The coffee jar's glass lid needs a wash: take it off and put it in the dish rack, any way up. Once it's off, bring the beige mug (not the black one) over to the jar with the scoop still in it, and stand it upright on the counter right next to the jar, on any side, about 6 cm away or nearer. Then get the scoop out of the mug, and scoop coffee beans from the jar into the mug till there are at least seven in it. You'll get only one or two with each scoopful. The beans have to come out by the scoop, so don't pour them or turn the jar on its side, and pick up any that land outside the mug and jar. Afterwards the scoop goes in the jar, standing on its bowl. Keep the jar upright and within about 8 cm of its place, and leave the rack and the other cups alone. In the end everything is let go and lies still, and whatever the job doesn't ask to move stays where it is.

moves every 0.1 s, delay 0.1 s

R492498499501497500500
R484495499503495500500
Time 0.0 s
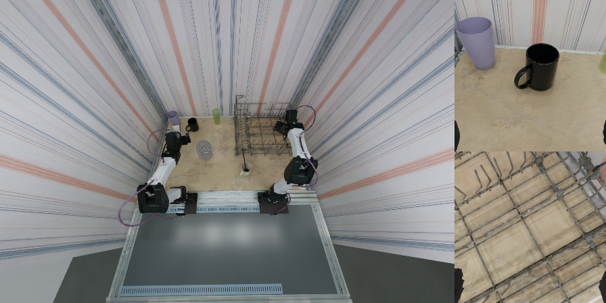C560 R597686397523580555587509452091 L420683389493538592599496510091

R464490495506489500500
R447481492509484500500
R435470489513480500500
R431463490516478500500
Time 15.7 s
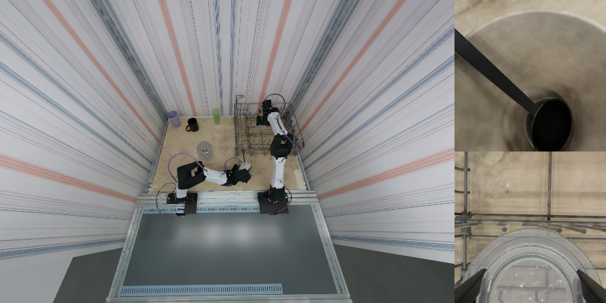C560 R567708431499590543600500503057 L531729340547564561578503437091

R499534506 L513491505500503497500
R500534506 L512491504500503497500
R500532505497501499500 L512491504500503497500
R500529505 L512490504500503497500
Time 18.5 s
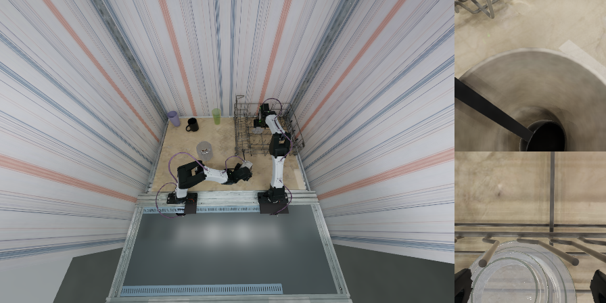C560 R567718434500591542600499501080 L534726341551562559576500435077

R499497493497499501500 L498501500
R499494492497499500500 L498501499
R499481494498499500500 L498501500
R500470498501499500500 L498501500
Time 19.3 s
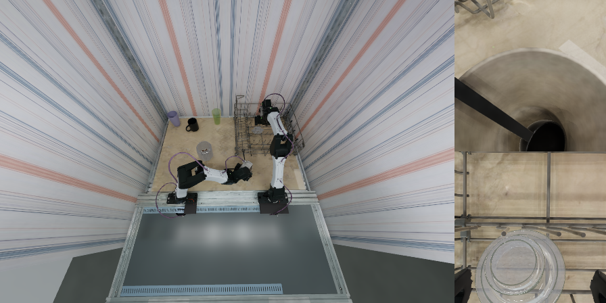C560 R567704432500589545600500502080 L534726341551563559576500435077

R494428494514496502500 L480473503500491501500
R490429492512494503500 L472469505500486499500
R483434487512490504500 L463470507501480496500
R478439483512486505500 L455474508502477495500
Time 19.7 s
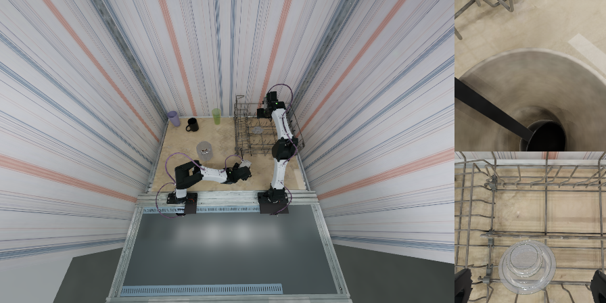C560 R566681431496582558600502503080 L529723342544565562580503440077

R472453471513482505500 L447482507502475496500
R466462466515479506500 L444488506502474497500
R460478458516476506500 L444488506502473497500
R456481461520474508500 L444487507503473497500
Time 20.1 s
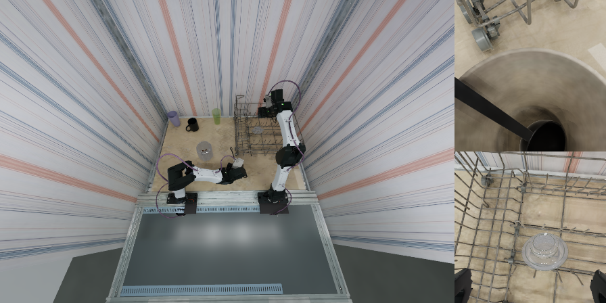C560 R560667417484576563598507517080 L516721344530565570591503458077

R455487460521473508500 L443486507503473497500
R455487461522473509500 L441487507503473497500
R455487460522473509500 L439488508503473498500
R455486458522473509500 L439489507503473499500
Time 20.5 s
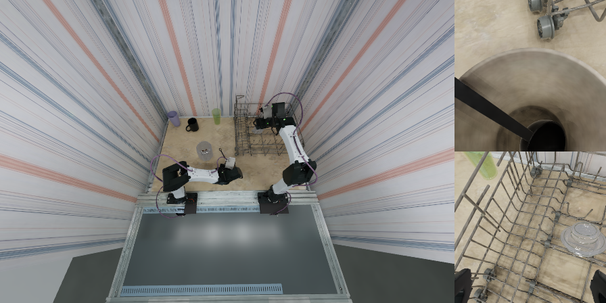C560 R550667398463567565591512539080 L502720345514565575598502480077

R455486457522473509500 L439490506503473499500
R456487455521473509500 L438490505504474500500
R456488454521474509500 L439490505504475500500
R457488454521474509500 L441489505504475500500
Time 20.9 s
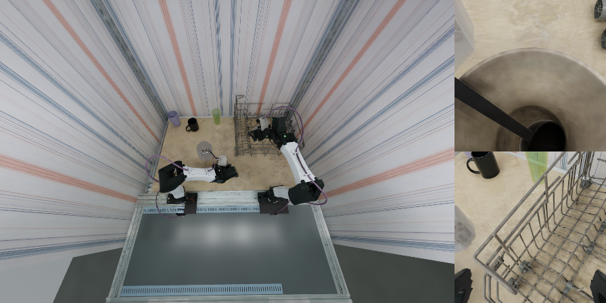C560 R538666379443554562578513561080 L488720348497565576600500504077

R459492456521476509500 L454495504504481500500
R462495459520477509500 L464501503504486500500
R466505464519480509500 L474503500504492501500
R469512469519482508500 L481502500503495502500
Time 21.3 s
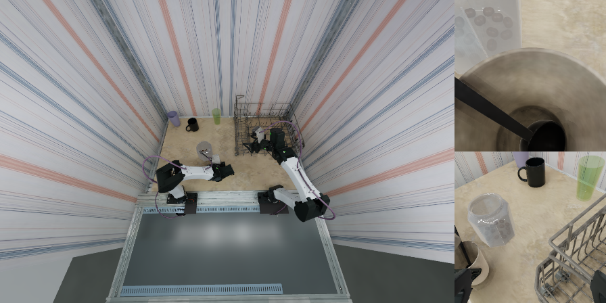C560 R528667362426540554562509578080 L477721349484565575598499521077

R474526477518485508500 L488498500504497502500
R478533484517488507500 L490496501504497501500
R482542489514490506500 L490495501504497501500
R484544491513492506500 L490496501504498502500
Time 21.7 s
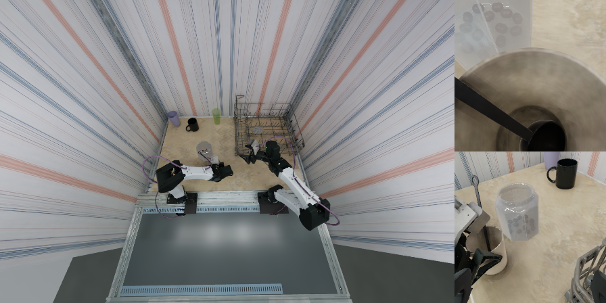C560 R522681352418533546550506586080 L475722349483565574597500523077

R487536493510493505500 L490496501504498502500
R490528494507494503500 L490496501504498502500
R491509500507496503500 L492495501503498501500
R493500501507496503500 L496494501
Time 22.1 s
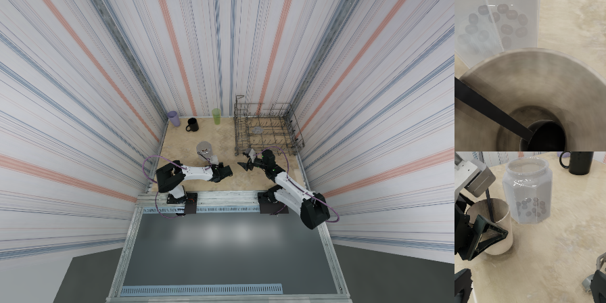C560 R520696348415532542546505588080 L474723349481564575597501524077

R494496501507497503500 L498495501
R495498501505497502500 L499496500
R495501501504498501500 L499497500
R495502500503497501500
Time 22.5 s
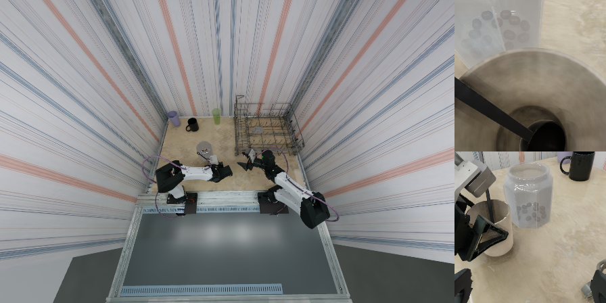C560 R519695348414529543546503589080 L473721350481562576597500525077

R496501500503498501500
R497499500503498501500
R498496501503499501500
R499497501
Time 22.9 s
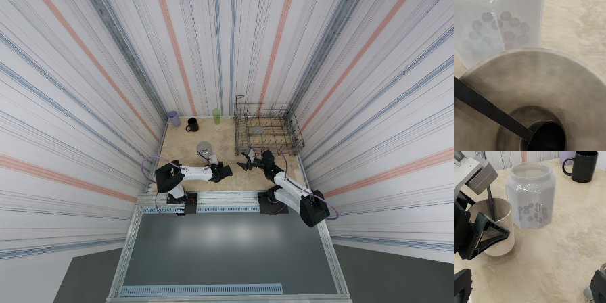C560 R518696348414528542544502590080 L473721350481562576597499525077

R500499500
hold
hold
hold
hold
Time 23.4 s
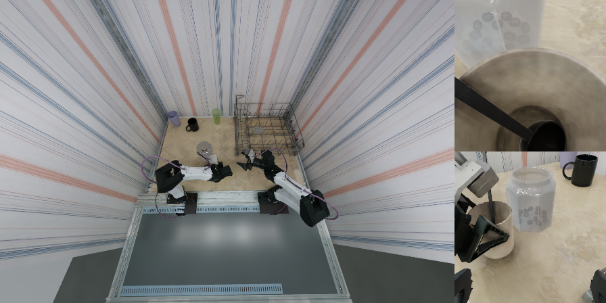C560 R518696349413527542544501590080 L473721350481562576597499525077

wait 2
L500502500
L500503500
L500505500
L502507500
L503508500
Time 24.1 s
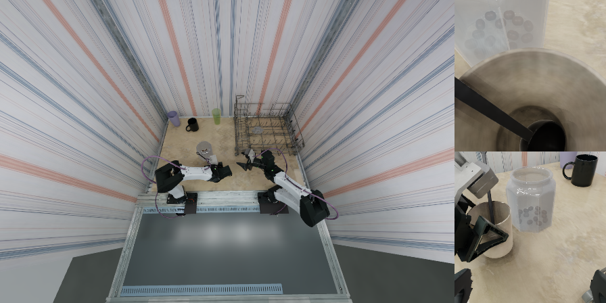C560 R518696349413527542544501590080 L472722349480562576597501525077

L504509501
L505511501
L506513502
L506514502
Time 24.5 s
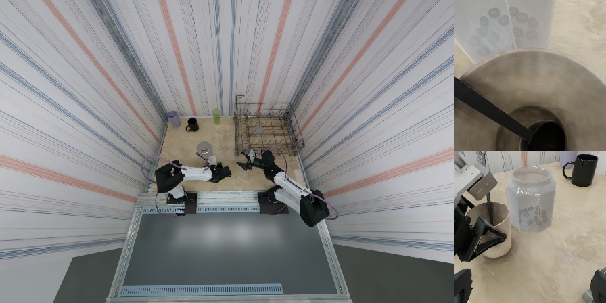C560 R518696348413527542544501590080 L471723349479562576597502525077

L506516502
L506516502
L507516502
L507515502
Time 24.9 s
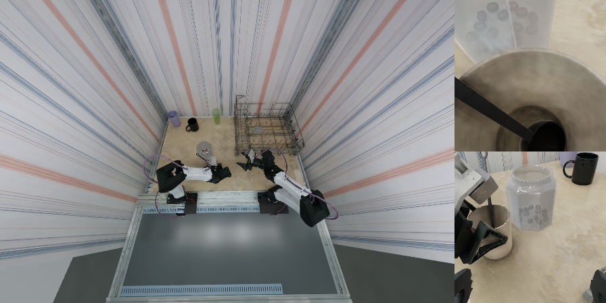C560 R518696348413527541544502590080 L471725349479562576597502525077

L506515502
L505515501
L505515501
L500500500500500500500
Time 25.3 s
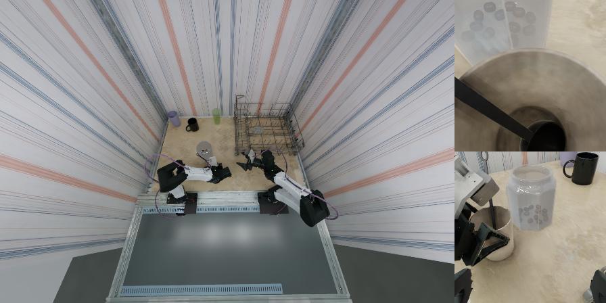C560 R518696348413527541544502590080 L472726350480561577597500525077

L500500500
hold
hold
L501501500500500499514
L502501500500500499511
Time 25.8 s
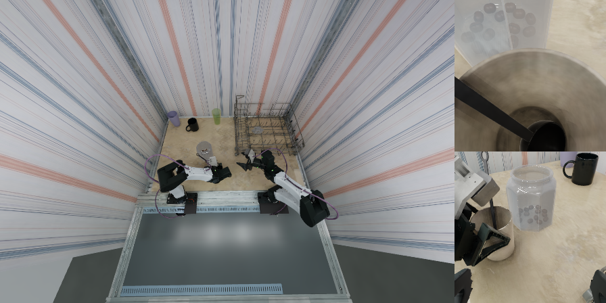C560 R518696348413527542544501590080 L472726350480561577597500526080

L502501500500500499507
hold
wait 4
L499499496500499500500
L496497493499498501500
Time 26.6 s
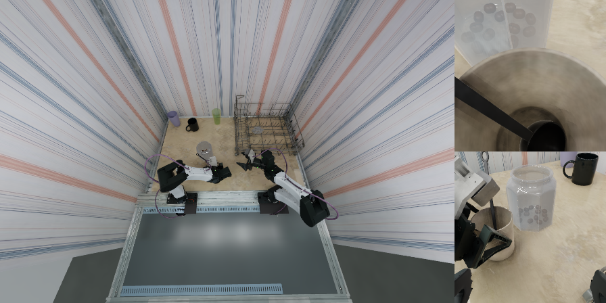C560 R518696348413527542544501590080 L472726350480561577597500526088

L495491484499498502500
L494483476499497504500
L503471466500499503500
L508462461
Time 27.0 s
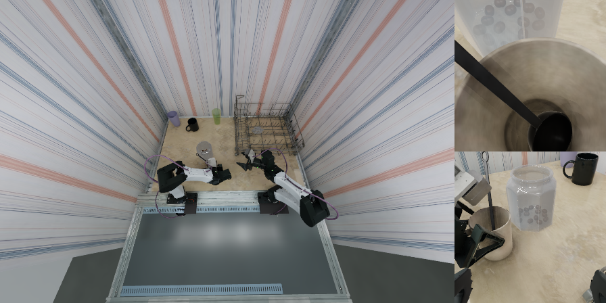C560 R518696348413527542544501590080 L471725345478562576596501527088

L509462465499503500500
L505466472496507499500
L494471489492513495500
L491475500489519492500
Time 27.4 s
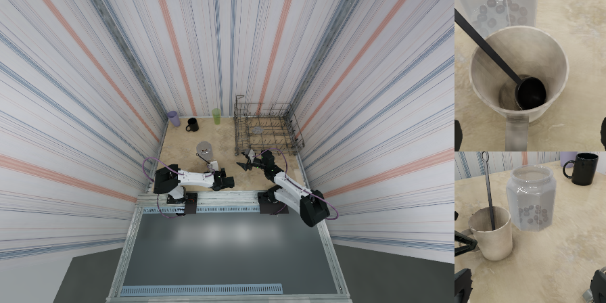C560 R518696348413527542544501590080 L476713335488564576598494521088

L485480507486524491500
L485486511485527491500
L490489510485530489500
L496489508486533487500
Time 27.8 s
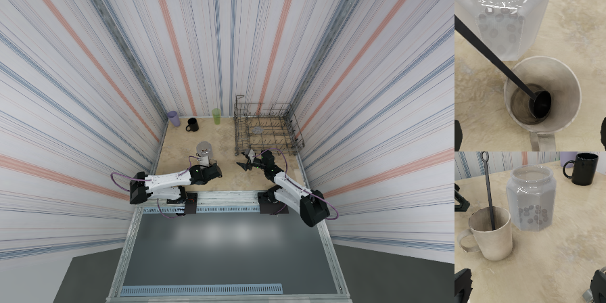C560 R518696348413527542544501590080 L466705339504572570598483511088

L499487507487535485500
L502484506488536483500
L503481506489536481500
L504475507491536479500
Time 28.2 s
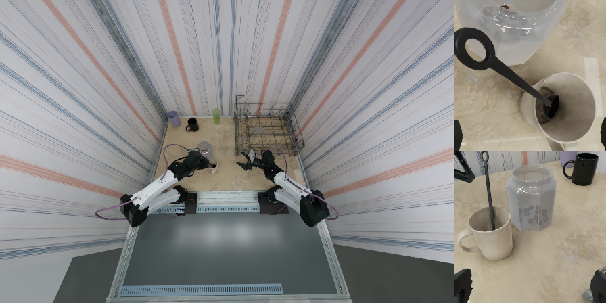C560 R518696348413527542544501590080 L455703345524579557595470501088

L504467509493535477500
L503465510494534476500
L501470510494531478500
L499470511495528478500
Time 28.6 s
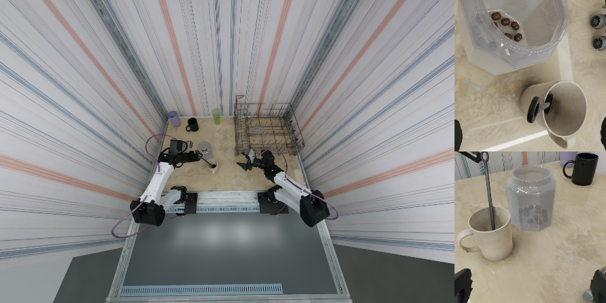C560 R518696348413527542544501590080 L447697353545578543588454491088

L501474510498522482500
L502476511501515486500
L508482504502512489500
L510485500502509491500
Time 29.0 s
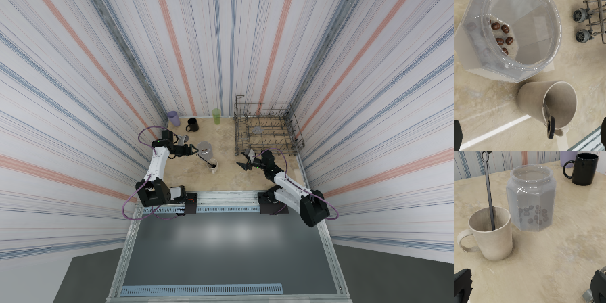C560 R518696348413527542544501590080 L442692358558575531581444482088

L510488499502507492500
L510489501502506493500
L509489502502505493500
L509489503502504493500
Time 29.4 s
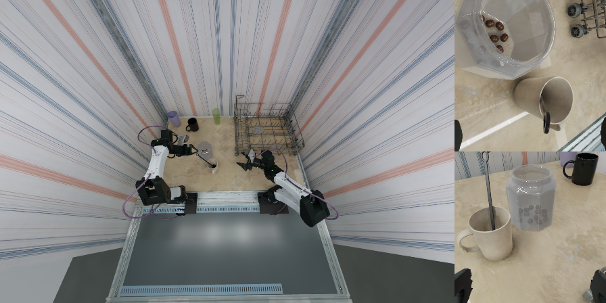C560 R518696348413527542544501590080 L443692358560574529580443480088

L508490502502503494500
L506493501501502495500
L504496501501502496500
L502498501
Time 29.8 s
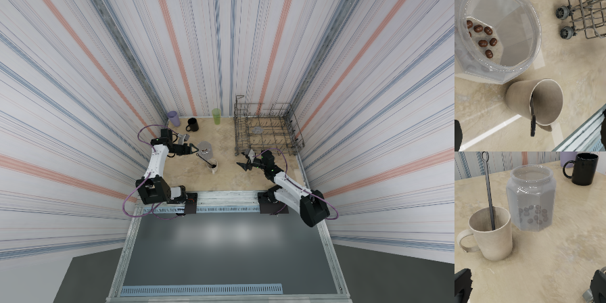C560 R518696348413527542544501590080 L445690358564571529577440477088

hold
hold
hold
hold
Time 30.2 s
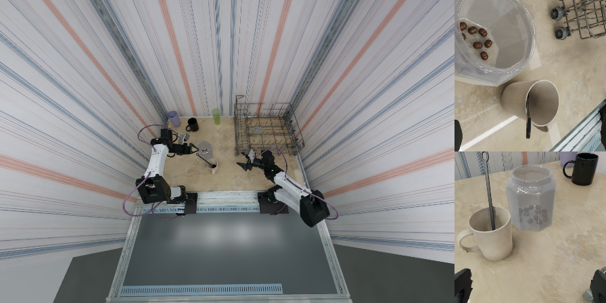C560 R518696348413527542544501590080 L445689358566570528575438476088

L500503501500498501494
L500505502501496502494
L505513501501495502488
L510520499502494502488
L514526496502496502488
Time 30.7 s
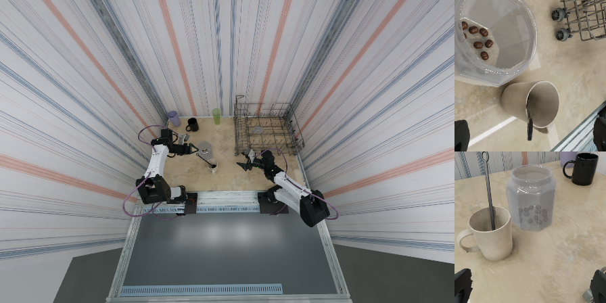C560 R518696348413527542544501590080 L446691358566569529575438478076

L516525497503497502488
L512520499502497503488
L509516499502498503488
L503509502503497503488
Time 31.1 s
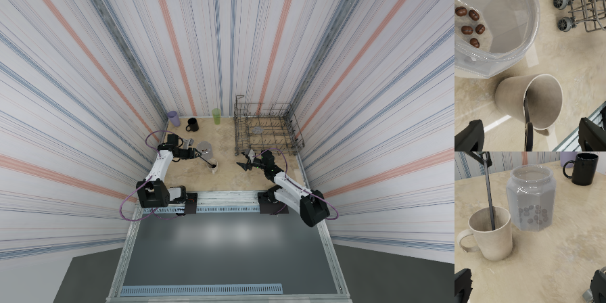C560 R518696348413527542544501590080 L451698354566570527575437479058

L500507502503497503488
L499505503503497503488
L499504502503498503488
L500505501503498503489
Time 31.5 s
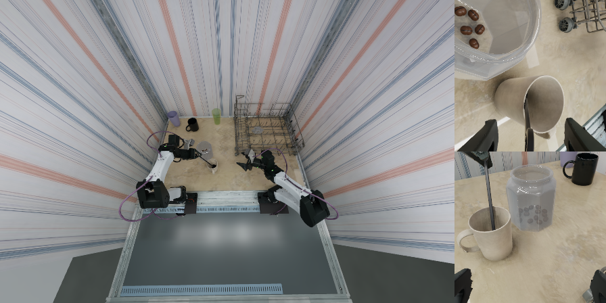C560 R518696348413527542544501590080 L452699355566570528575437479040

L500505501502498503494
L500503501502498502500
L499501503
L499501502
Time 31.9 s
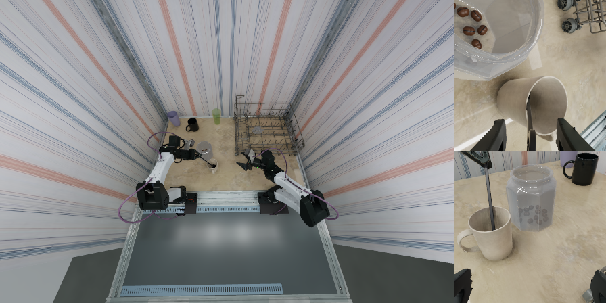C560 R518696348413527542544501590080 L452700355565571529576439479032

hold
hold
hold
hold
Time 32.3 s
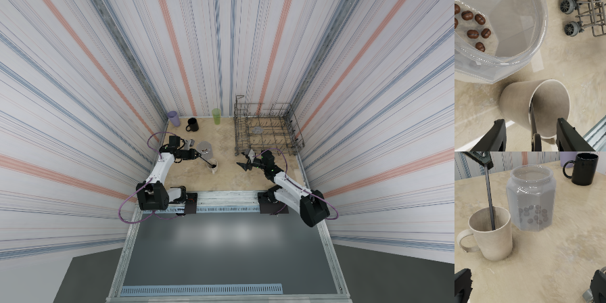C560 R518696348413527542544501590080 L451700355564571531577439480032

L500500499500501500467
L500500499500501500468
L500500499500501500488
hold
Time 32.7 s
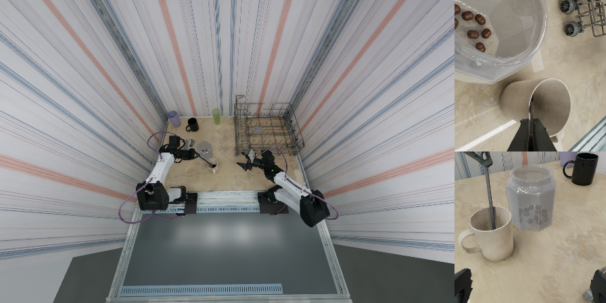C560 R518696348413527542544501590080 L451700355564571531577440480003

hold
hold
hold
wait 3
L500499498498500500498
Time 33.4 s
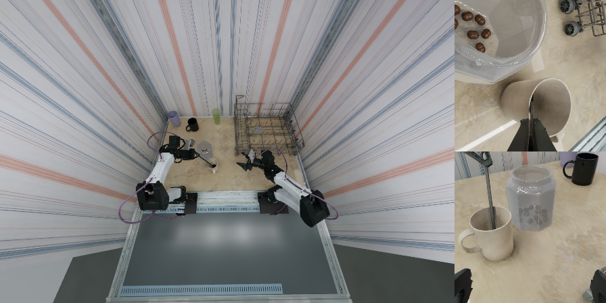C560 R518696348413527542544501590080 L451700355564571531577440479003

L499497496
L497491496497499503498
L495485497497498505498
L498472497498496511498
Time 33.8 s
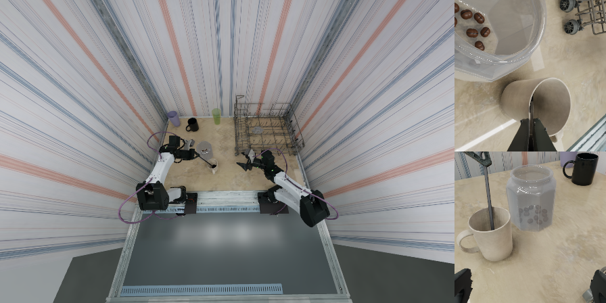C560 R518696348413527542544501590080 L451699355563571530577440479003

L500463497500495515498
L503454494504493517498
L501451492506489518498
L498451488508485517498
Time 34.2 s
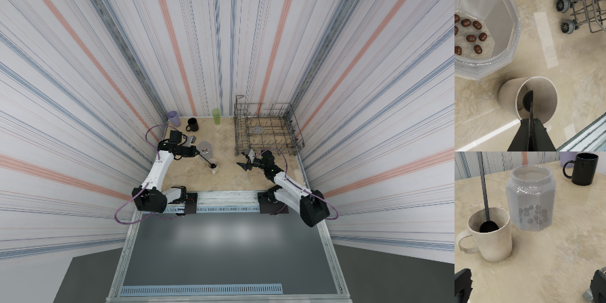C560 R518696348413527542544501590080 L454687353555577532584451476002

L496451487510482516498
L492454492510479515498
L490455498511476514498
L488458506511474513498
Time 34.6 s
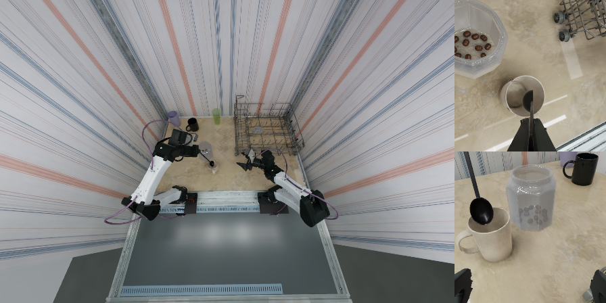C560 R518696348413527542544501590080 L458672348542580544591466475002

L488460511511473513498
L490465519509475511498
L492468524509477510498
L486477536507478506498
